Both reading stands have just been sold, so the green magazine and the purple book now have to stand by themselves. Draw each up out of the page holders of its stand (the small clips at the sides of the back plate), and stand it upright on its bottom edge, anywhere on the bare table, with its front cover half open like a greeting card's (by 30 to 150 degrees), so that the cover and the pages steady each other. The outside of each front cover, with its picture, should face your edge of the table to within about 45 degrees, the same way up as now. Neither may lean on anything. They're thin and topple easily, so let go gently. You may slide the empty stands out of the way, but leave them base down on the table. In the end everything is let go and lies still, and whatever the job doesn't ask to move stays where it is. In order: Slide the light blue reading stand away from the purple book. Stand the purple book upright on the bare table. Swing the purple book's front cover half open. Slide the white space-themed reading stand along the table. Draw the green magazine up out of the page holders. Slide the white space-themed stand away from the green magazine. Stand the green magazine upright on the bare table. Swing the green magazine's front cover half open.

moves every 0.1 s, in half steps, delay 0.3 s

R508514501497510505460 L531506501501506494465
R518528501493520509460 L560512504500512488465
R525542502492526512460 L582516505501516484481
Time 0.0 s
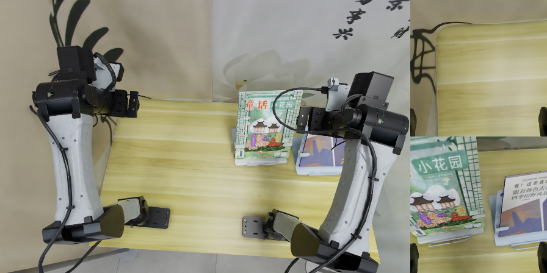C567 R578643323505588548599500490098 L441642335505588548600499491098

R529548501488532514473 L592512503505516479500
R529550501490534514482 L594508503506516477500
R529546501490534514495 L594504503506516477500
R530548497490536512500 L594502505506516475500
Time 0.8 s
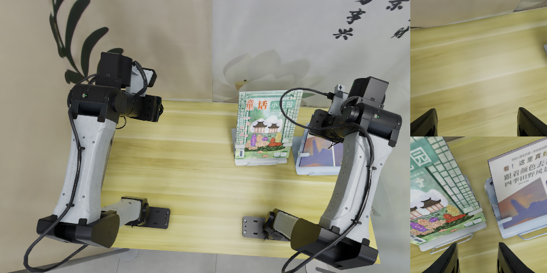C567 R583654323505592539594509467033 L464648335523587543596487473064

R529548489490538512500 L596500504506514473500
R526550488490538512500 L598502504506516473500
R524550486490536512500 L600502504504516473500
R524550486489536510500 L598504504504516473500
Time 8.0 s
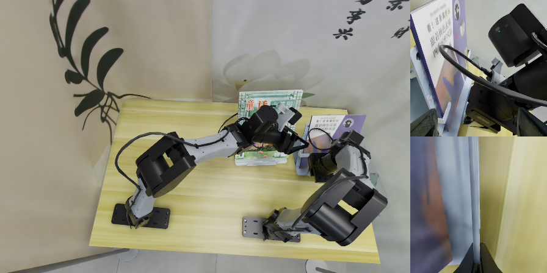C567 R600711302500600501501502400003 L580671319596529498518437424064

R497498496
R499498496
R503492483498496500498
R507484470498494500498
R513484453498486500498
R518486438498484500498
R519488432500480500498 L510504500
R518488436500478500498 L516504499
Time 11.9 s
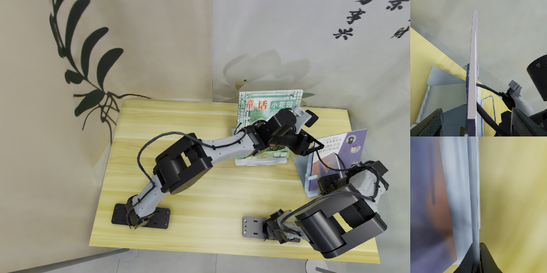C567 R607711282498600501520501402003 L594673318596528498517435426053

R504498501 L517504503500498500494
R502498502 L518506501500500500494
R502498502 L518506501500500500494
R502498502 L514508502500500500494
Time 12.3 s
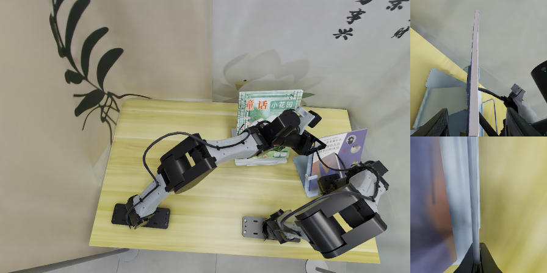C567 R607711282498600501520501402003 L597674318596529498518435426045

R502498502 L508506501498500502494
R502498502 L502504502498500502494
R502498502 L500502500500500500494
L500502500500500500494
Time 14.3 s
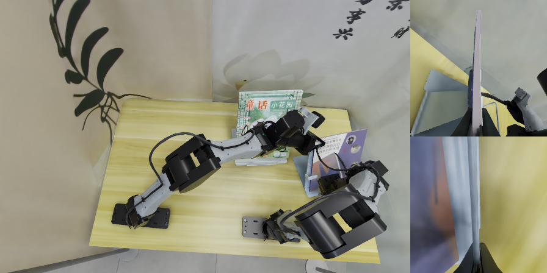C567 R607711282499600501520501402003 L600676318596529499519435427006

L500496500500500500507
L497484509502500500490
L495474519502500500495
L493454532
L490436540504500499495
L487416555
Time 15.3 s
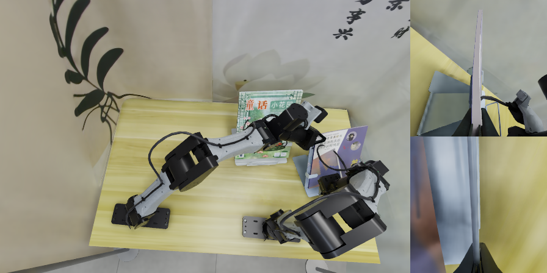C567 R607710282499600501521501402003 L600671322594533498521436426005

R498504498 L487452522
R498502498 L492484503
R498502498 L497492496
L500488498
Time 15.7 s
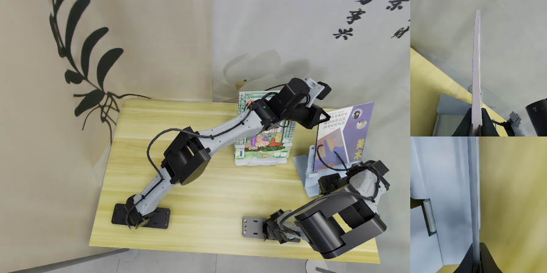C567 R607710283499600501521501402003 L598657333595530501521436426005

L500482500503504495495
L500480500503502495495
L500480502505502495495
L498482502505500495495
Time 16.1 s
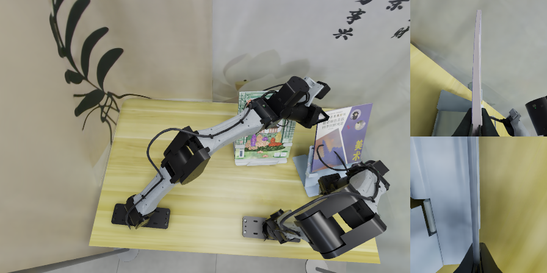C567 R607710283499600501521501402003 L597658333595532499521435427005

L498484502503500495495
L499486504
L499486504
L499486504
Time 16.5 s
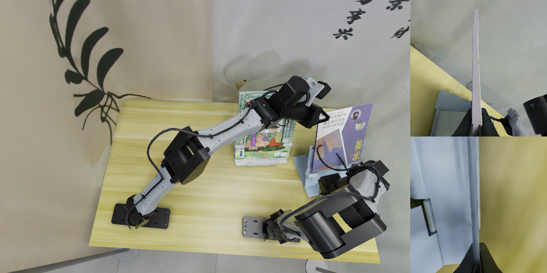C567 R607710283499600501521501402003 L597657332595531498520435426005

L475470496505500495495
L451456488508498497495
L442452483508498497495
L431432477510498496495
L425420476511498494495
L418424471510498496495
L412434468510498496495
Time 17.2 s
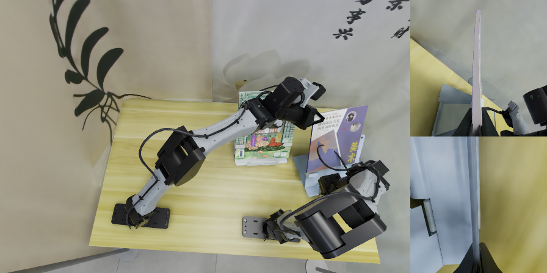C567 R607710283499600501520501402003 L592657331595532499521436426005

L411446462510498498495
L408462458510498500495
L434472468508498501495
L434478468508498501495
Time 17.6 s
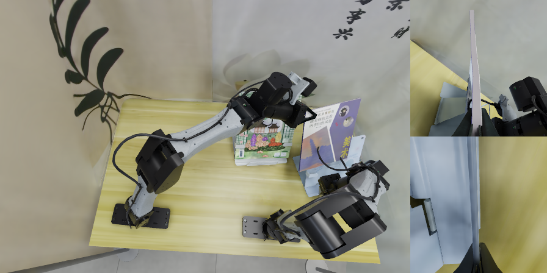C567 R607710283499600501520501402003 L580647328595531502521439423005

L428482467508498501495
L411488462509498503495
L428484471508498501495
R500500510500502500498 L428478469508498501495
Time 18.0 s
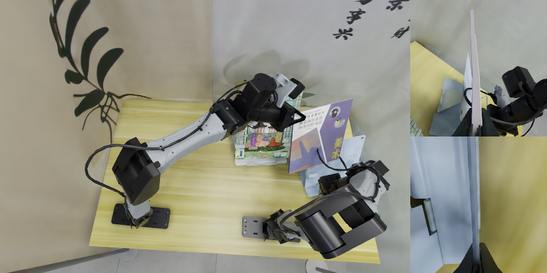C567 R607710283499600501520501402003 L569643324595531504522443421005

R500496522500506500498 L425486466509498503495
R503494532500512500498 L412498460507498505495
R503492532502512500498 L430500467503498506495
R505490552502516502498 L458502477
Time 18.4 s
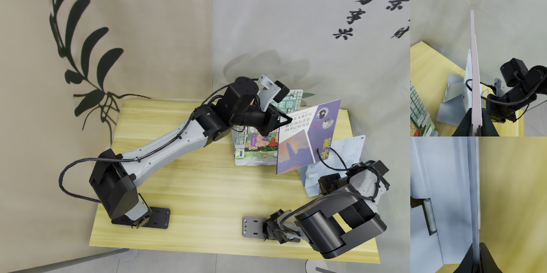C567 R607710283499600501520501402003 L558639321595530507523446419005

R504490570504522501498 L483510483
R507490590504526501498 L492522487495502507495
R506490598506528499498 L492524487495502507495
R504490585506528499498 L492522487495502505495
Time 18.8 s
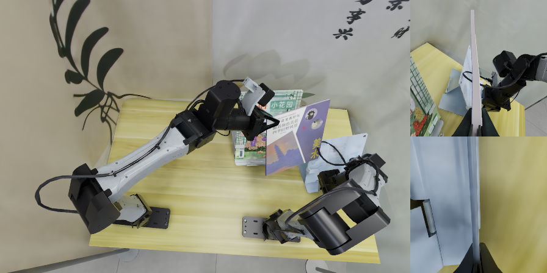C567 R608711287499600498514499401003 L549636318595529510524450417005

R504490586506526499498 L492520487495502505495
R506490588504526501498 L492516489
R508490598504524501498 L494504489
R506490598504522501498 L497494492
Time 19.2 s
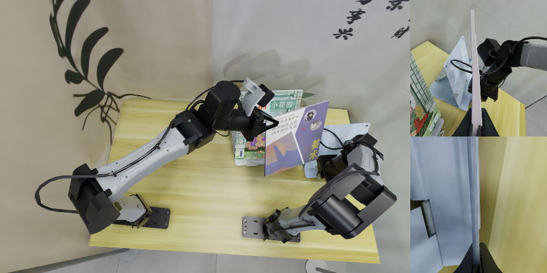C567 R608711301499600498504498400003 L549638317595530509524449417005

R502492587504520501498 L499492494
R500492571502516502498 L499496496
R499492553502514502498
R497494543502510502498
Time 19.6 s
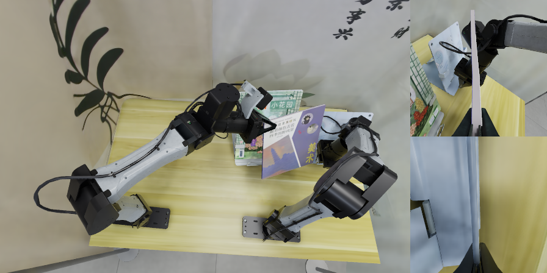C567 R611711315500600499494499400003 L548639316594532509525449418005

R496494537500508502498
R495496533
R495496531
R494498527
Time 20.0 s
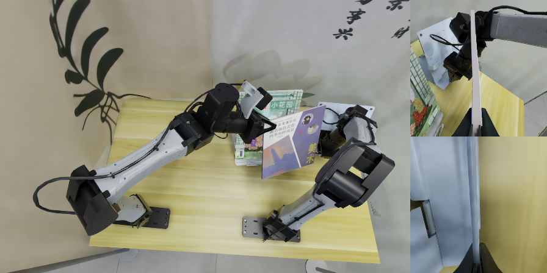C567 R611711324500600500488500401003 L548639316594532508524449418005

R494498525500502502498
R494500525
R494500527
R493500521
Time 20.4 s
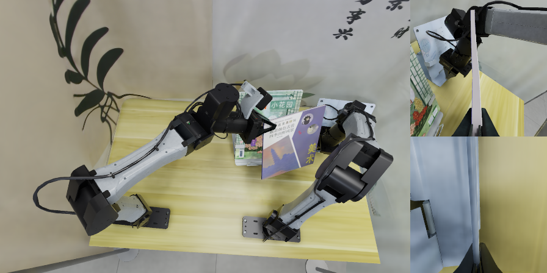C567 R612711327500600500485500401003 L548639316594532508524449418005

R493500517
R492500512
R492500512
R492500512
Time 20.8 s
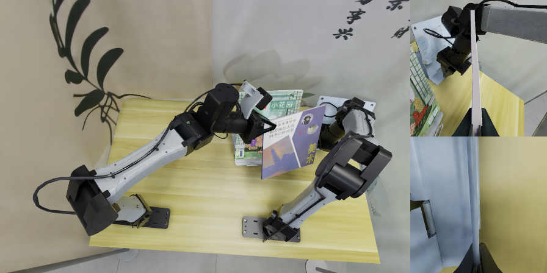C567 R612711330500600499484499401003 L548639316594532508524449418005

R492500512
R493500509
R493500507
R494500503
R494500501
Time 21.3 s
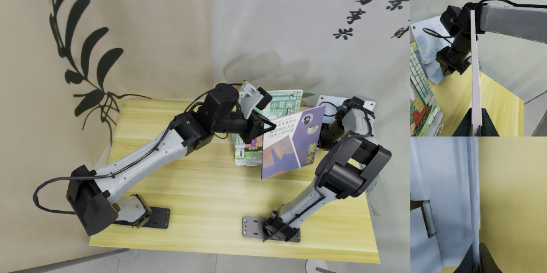C567 R612711330500600499484499401003 L548639316594532508524449418005

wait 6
R498500498500498502516
R498500498500498502516
R500500498500500500512
R505500493
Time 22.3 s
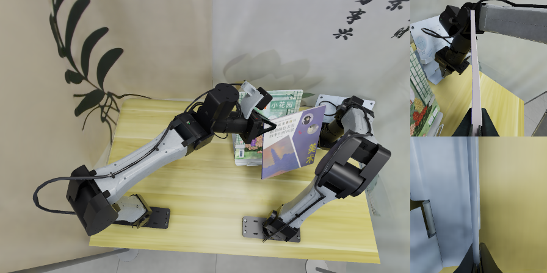C567 R612711331500600500484500401004 L548639316594532508524449418005

R509500492
R509500492
R507472493 L521512492509498503495
R507446493 L540524485515496506495
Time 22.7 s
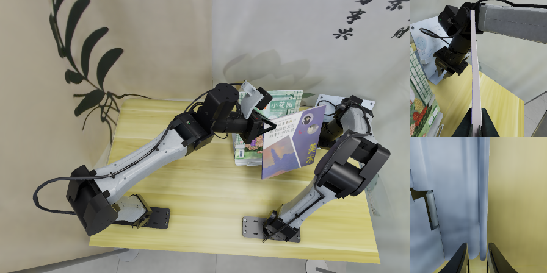C567 R610711332498600501486501401018 L548639316595532508524449418005

R517426505504498501500 L555536479522494509495
R527414518511494504500 L564546483524492510495
R539428526520486511500 L564556495526488512495
R545448525526480520500 L563560502529486514495
R536478508527474526500 L561558500528484512495
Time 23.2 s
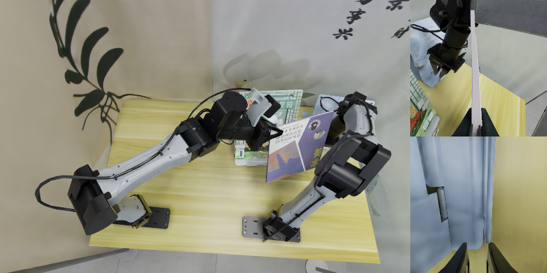C567 R612705334498600502487502401018 L553640311595532509523454414005

R526494496529470530500 L561552498530484511495
R511496482535470529500 L559546498530484509495
R505492479541470528500 L555544499530484509495
R494496475545470525500 L551538502530484507495
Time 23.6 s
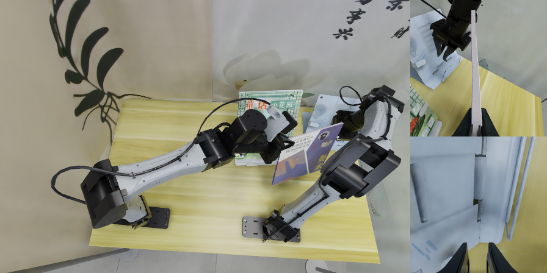C567 R621696338493598516493515401018 L563648306592535514527465411005

R486494474549470524500 L549532504529486505495
R482488477554470519500 L545526505527486504495
R482478479559472516500 L543524505525486502495
R482478475561474512500 L537520506522488500495
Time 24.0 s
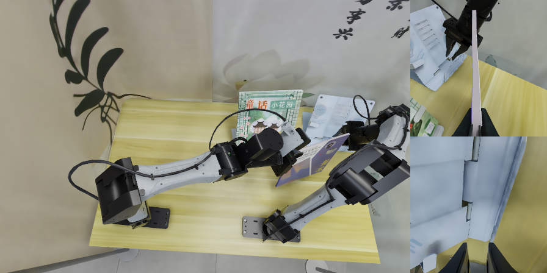C567 R623699332476593528500529404018 L571655301590538520531476408005

R479482473563476512500 L536520508520488501495
R486488486562478510500 L530518511518490499495
R494494499562478508500 L526522510516490499495
R505498517556482507500 L520520511514492500495
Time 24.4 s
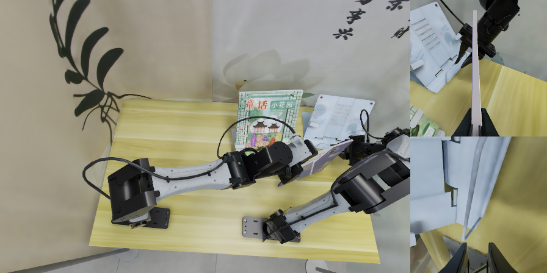C567 R621702325462581544504549413018 L576661299589539525533485407005

R504510524546484511500 L514518512510492500495
R506510523538488510500 L508522513508492501495
R506494521531494505500 L506524511507492503495
R500488514525498504500 L506528511507494505495
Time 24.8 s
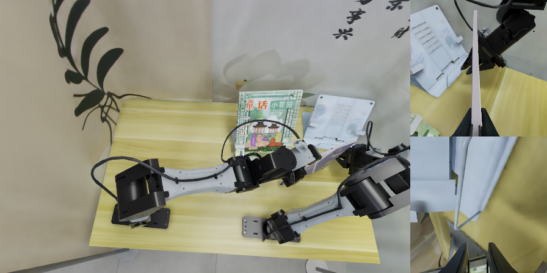C567 R621703322454567558509568427018 L579663299589536529535489407005

R495490509519500505500 L506530509505494505495
R493498507517500505500 L506530509505496505495
R490506504515500508500 L506530509505496505495
R488512502513502508500 L506530509505496505495
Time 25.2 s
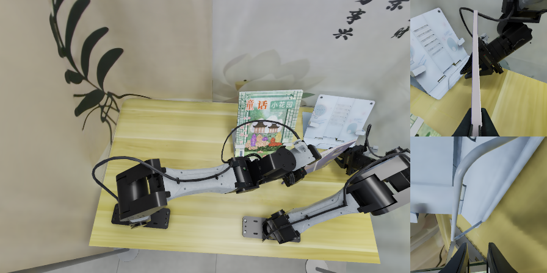C567 R622706324450560562511576436018 L579663299589535530535490407005

R490508502512502508500 L506528509505496505495
R494502503509502507500 L505526507505496505495
R499496504509502507500 L505524507505496505495
R499496504509504507500 L506524509505494505495
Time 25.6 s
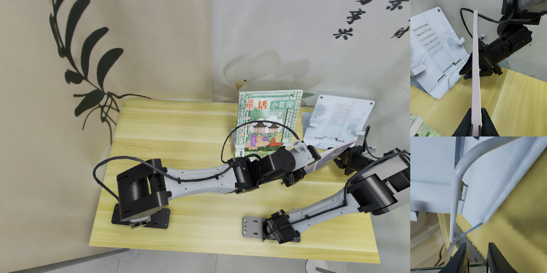C567 R621707325449558564512578439018 L579664299589535530535490407005

R499494504507504507500 L506524509505494505495
R498494502507504507500 L503522508505496505495
R498496502507502505500 L503512504
R498498500505502505500 L500504502
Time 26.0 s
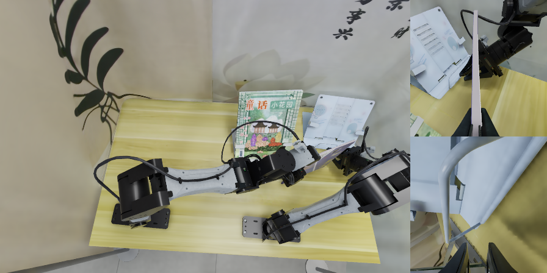C567 R620707325449557564511579439018 L579665299588535531536490407005

R496498499 L500504502
R496498499 L500504502
R496500499 L498504502
R496500499 L498504502
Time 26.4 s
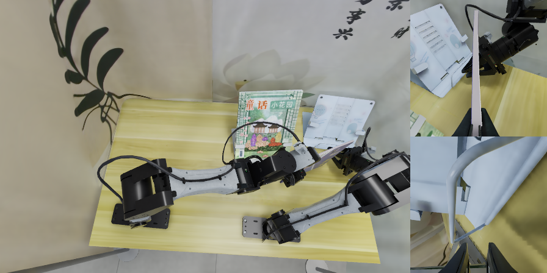C567 R621707325449554567509581442018 L580667300588536532537493407005

R496500499 L498504502
L498504502
L498504502
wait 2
R496500499498500498483 L504504489500500500540
R493500495498500498483 L509504478500500500540
R491498495500500498495 L508514474498500502540
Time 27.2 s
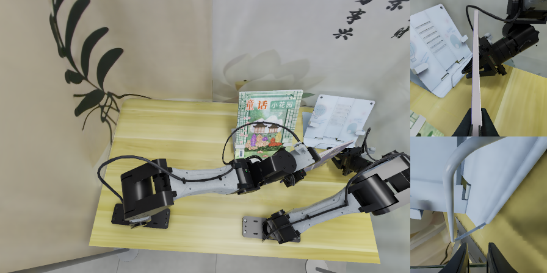C567 R620707325448553567508581442018 L580667300588536532537493407005

R495494497 L507530470497500505519
R500490500501500494500 L504536477495500507512
R504488501503500491500 L501538484495500507500
R507484503502500489500 L498540486493500507500
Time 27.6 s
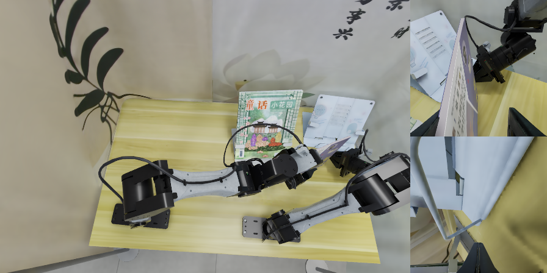C567 R618708324446552566506581441000 L581665298588533534537494408054

R505484503502500489500 L498542486493500507500
R505484503504500489500 L497544484493502507500
R507482503504500489500 L499544484493502507500
R509482503504500489500 L497542484493502507500
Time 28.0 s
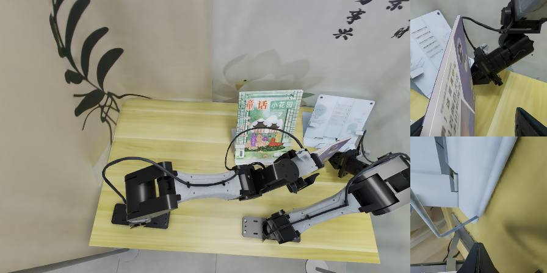C567 R617709323446552566504580440000 L582667297588532534538494408061

R509480505504500487500 L498534486493502507500
R509480505504500487500 L496528488493502507500
R511480504504500487500 L496526490493502507500
R513480506504500489500 L496526490493502507500
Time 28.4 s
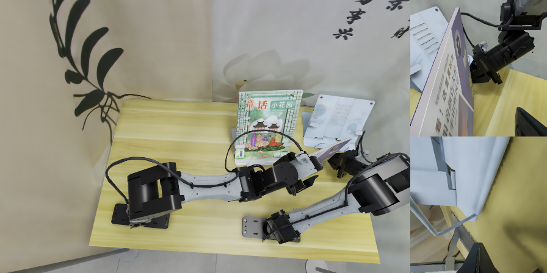C567 R616709323445552566504580440000 L582670296588532534538495408061

R511484504503500491500 L496526490493502507500
R507492503501500494500 L496526490493502507500
R507496503 L497524492493502507500
R504498501 L495518493495502507500
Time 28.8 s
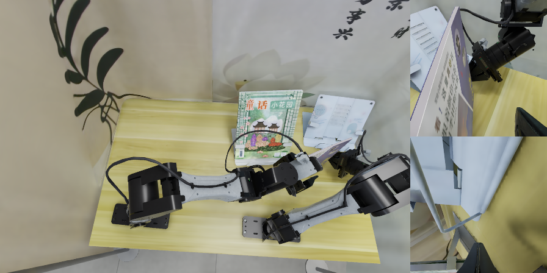C567 R617707323447552567506581441000 L582670295588532534538494408061

L497512494497500505500
L497506496
hold
hold
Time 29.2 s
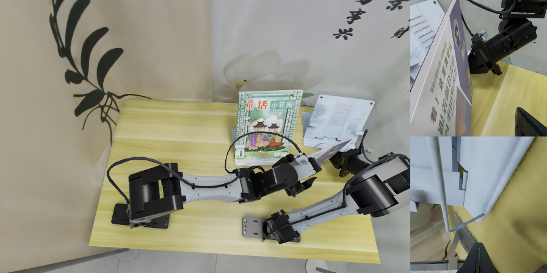C567 R617707324448553567508581442000 L582672295588535534538493408061

hold
hold
hold
R493500497
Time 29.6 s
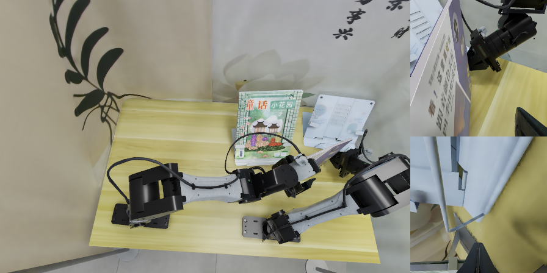C567 R617707324448553567508581442000 L582673294587536533538493408061

R485500494
R480502487 L498498500
R475506482 L496498499
R476510478 L491498497
R480510477 L489492498
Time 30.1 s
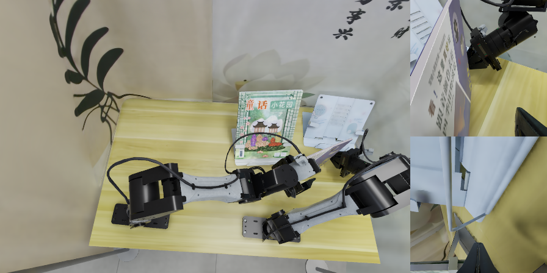C567 R617706323449554567509581442000 L582673294587536533538493408061

R481510469 L489486496
R480510465 L487476494
R477510459 L487470494501502494500
R475508458499496504500 L487460494503502491500
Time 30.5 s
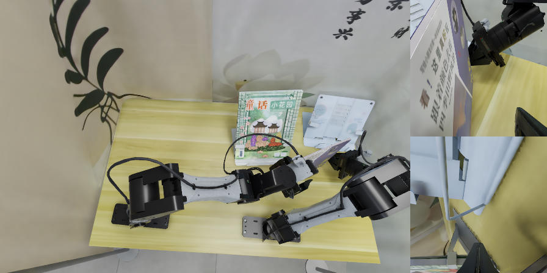C567 R615705321450554568509581442000 L580676294586539533538494408061

R474508452497496507500 L489456496502502489500
R473508448497496509500 L489458496502500489500
R472506442497496509500 L491460497502500489500
R469506438497494509500 L491460497502500489500
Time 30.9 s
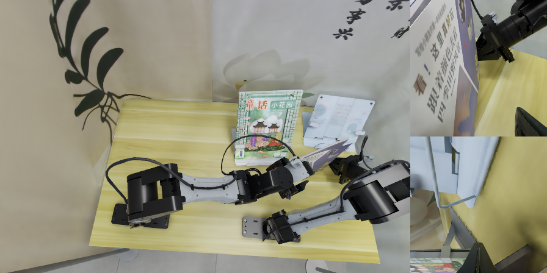C567 R615706317451554569510581443000 L578678294585540533538494408061

R467504435497494509500 L491458495502500489500
R465504433497492509500 L491456495502500489500
R460504428498492511500 L491456493502500488500
R457502424498492511500 L491458493502500488500
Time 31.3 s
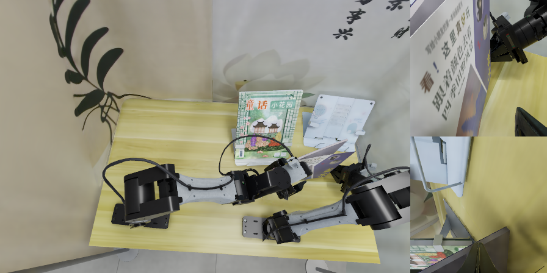C567 R616706309452554569510581443000 L577679293585541533538494408061

R452502417498496511500 L489460494502500489500
R447500412498502511500 L489458496502500488500
R443498410500506510500 L489454496502500488500
R439496415500508510500 L489454496502500488500
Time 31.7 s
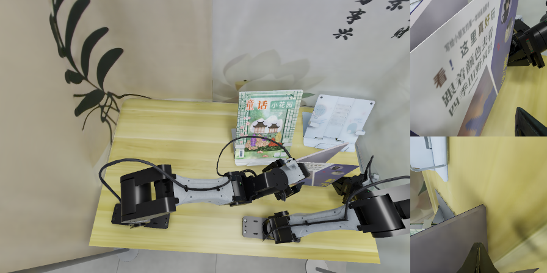C567 R615707299453555569510581442000 L575679292585541532538494408061

R439496425502506510500 L491456495502500488500
R438496433502506510500 L493458495502500488500
R461496458504514510500 L497460494502500488500
R482496479504522510500 L501458494502500488500
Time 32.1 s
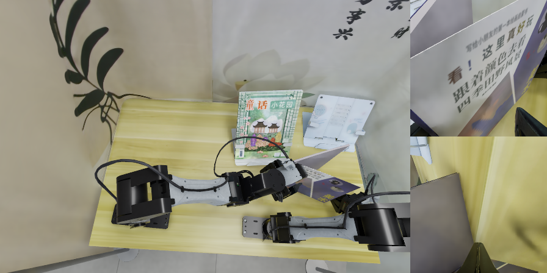C567 R611707284459556572505580441000 L573678292585541532538494408061

R512492488504528510500 L506456489502498488500
R533492489506532509500 L508456485502498488500
R528492495506526509500 L506456489502498488500
R533488492507522507500 L507456493502496488500
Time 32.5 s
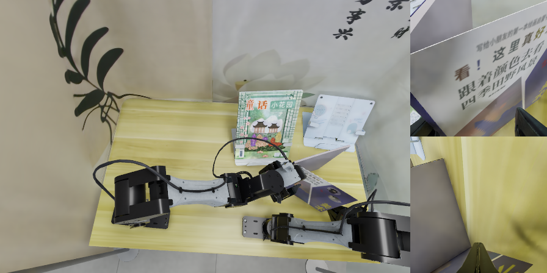C567 R608706276466556575499580440000 L572678290586541531537494407061

R528484495508516509500 L508456497502496488500
R528482495508514509500 L507456495504496487500
R516486497508512513500 L507456495502496488500
R504488501509510517500 L508458497502498488500
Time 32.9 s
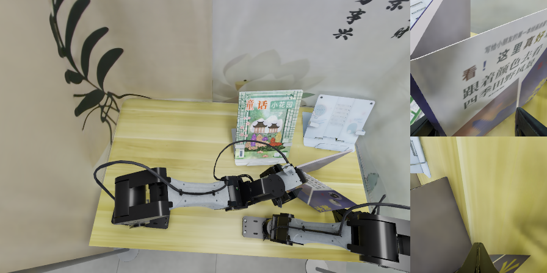C567 R614705274475557578493580440000 L573678288586541531536494407061

R498488502509508519500 L508458499502498488500
R498488502509508519500 L508458499502498488500
R498488502511506518500 L508458499502498488500
R498490502511506518500 L508458499502498488500
